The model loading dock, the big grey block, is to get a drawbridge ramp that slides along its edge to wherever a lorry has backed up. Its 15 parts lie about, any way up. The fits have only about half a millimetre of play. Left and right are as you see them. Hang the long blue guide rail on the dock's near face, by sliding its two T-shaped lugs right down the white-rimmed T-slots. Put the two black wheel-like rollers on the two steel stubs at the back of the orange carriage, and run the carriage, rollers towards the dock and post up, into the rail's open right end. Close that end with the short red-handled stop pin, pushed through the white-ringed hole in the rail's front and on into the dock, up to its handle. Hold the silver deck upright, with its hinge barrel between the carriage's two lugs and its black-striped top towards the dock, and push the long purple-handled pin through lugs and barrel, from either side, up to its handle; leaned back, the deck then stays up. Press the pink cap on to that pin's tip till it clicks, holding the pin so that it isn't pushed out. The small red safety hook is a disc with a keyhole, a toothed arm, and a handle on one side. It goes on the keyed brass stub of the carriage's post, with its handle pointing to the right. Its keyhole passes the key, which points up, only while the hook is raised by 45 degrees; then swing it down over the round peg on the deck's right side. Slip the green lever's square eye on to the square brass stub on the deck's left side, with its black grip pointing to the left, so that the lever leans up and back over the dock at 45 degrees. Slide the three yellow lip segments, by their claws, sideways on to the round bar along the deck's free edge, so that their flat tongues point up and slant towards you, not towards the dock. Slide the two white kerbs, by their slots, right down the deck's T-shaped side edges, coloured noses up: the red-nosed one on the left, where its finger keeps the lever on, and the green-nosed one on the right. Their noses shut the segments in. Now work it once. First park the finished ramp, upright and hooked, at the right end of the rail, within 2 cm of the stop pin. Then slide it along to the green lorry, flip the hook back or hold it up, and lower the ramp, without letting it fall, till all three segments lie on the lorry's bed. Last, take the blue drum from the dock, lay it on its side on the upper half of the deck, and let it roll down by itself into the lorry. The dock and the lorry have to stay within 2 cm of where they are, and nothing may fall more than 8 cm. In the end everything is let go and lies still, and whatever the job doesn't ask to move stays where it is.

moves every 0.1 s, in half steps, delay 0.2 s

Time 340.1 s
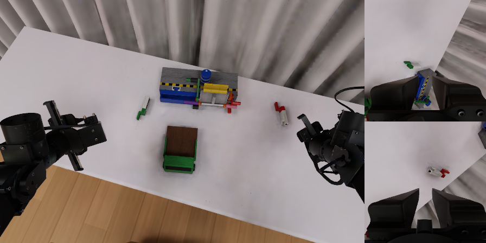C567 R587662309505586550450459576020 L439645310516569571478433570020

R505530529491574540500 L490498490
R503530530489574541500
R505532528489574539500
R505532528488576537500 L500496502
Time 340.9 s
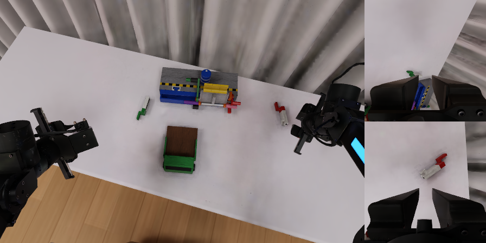C567 R588670324501591541549464579020 L434645306508571570476433571020

R502536524483578532500
R504536522483578530500
R506538519483578528500
R505536515484570523500
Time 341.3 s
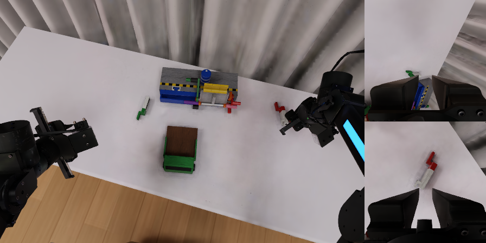C567 R588674332499594535586482549020 L434644307508571570476433570020

R504536509484564521500
R503546506486542513500
R500558502489522506500
R499548494490508502500
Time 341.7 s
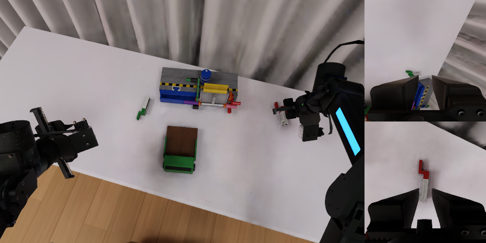C567 R589678338498595531599498511020 L434644307508571570476433570020

R502526491492504499500
R502512491494502499500
R502512487494502499500
R501516486494502499500
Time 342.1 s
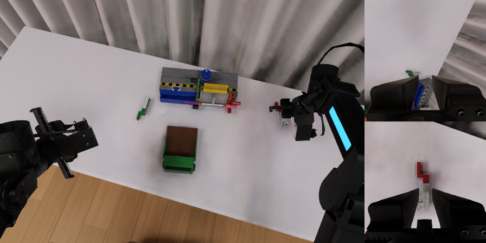C567 R588683339498596529600501505020 L434644307508571570476433570020

R501516486493500497500
R502512489
R501508494
R499506496
